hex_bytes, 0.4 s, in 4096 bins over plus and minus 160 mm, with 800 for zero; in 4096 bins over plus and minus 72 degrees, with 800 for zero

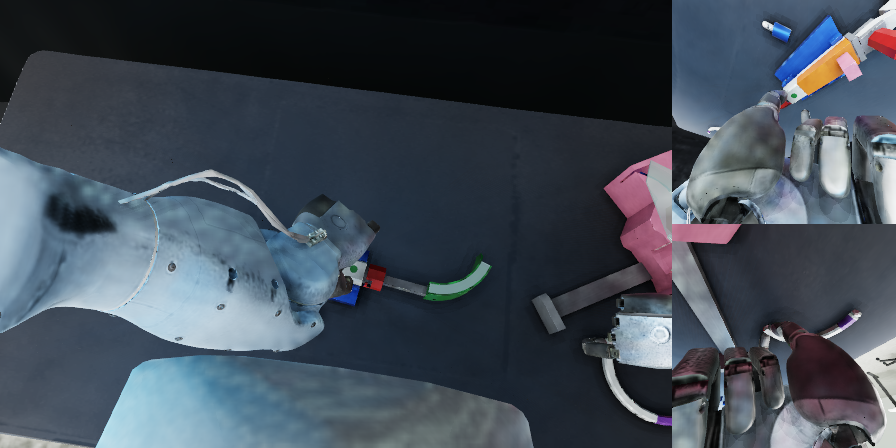R 387 765 83, 5 99 12, 92 0 -40, 10, tips -48 -84 193, -46 -99 194, -27 -76 98, -7 -80 92, 11 -87 83. L 18 694 188, 0 100 0, 27 0 96, 39, tips -50 73 198, -49 120 198, -22 76 100, -3 78 94, 16 85 83. Camera 773, 0 94 33, 100 0 0

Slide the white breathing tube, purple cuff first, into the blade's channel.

8157FD779800800800FFF80080080080080080080080080080080080080080080080080080080080080093F800800800800800800800800800800800800800800800
